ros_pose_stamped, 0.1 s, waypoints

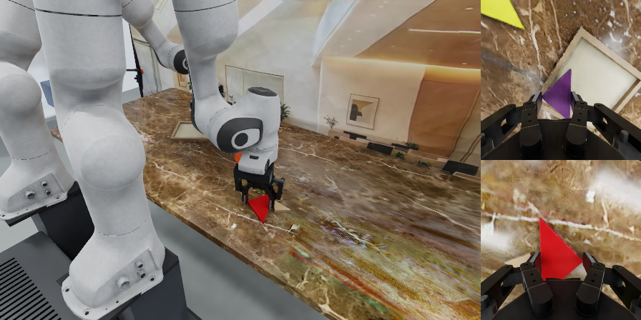R 330 -344 20, 0 0 -100, -33 94 0, 64. L 606 122 50, -1 1 -100, -93 37 1, 43. Camera -206 -698 578, 66 52 -54, 62 -79 0
right_pose: {position: {x: 0.3303, y: -0.3437, z: 0.0201}, orientation: {x: -0.168, y: 0.986, z: 0.000, w: 0.001}}
right_gripper: {position: 0.0639}
left_pose: {position: {x: 0.6063, y: 0.1221, z: 0.0496}, orientation: {x: 0.560, y: -0.828, z: -0.005, w: 0.000}}
left_gripper: {position: 0.0435}

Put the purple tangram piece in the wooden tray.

right_pose: {position: {x: 0.3278, y: -0.3433, z: 0.0183}, orientation: {x: -0.165, y: 0.986, z: 0.002, w: -0.002}}
right_gripper: {position: 0.0240}
left_pose: {position: {x: 0.6093, y: 0.1227, z: 0.0507}, orientation: {x: 0.573, y: -0.819, z: -0.004, w: 0.000}}
left_gripper: {position: 0.0034}
